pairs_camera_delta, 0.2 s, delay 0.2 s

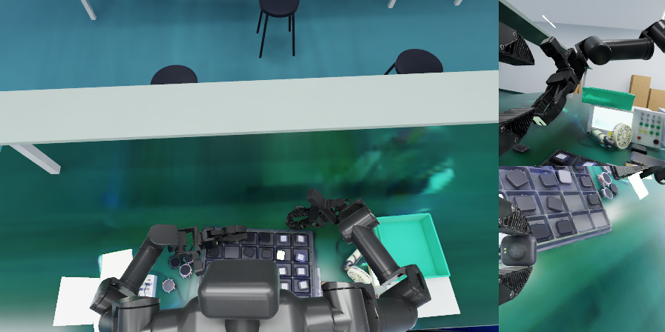R 170 224 1315, -72 26 65, 30 -72 62, 37. L -19 252 1204, 99 -15 6, 3 56 83, 51. Camera 1410, -1 -42 -91

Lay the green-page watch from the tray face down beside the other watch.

R: position x=+88 y=-23 z=+64 rotation rx=-4.9 ry=+28.4 rz=-3.5 grip=-12 | L: position x=-5 y=+3 z=+0 rotation rx=-0.2 ry=-0.1 rz=+0.2 grip=+1
